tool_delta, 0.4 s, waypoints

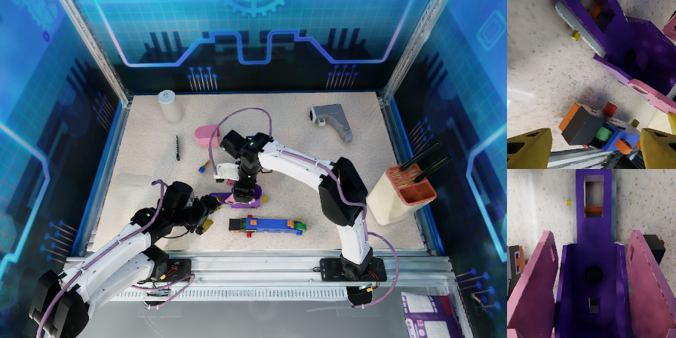R -56 846 410, -27 96 -3, 1 3 100, 73. L -139 865 325, 60 73 32, 50 -66 56, 60. Camera 951, -1 87 49, 100 2 0

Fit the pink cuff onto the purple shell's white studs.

R500503504496500500487 L500500500500500500501
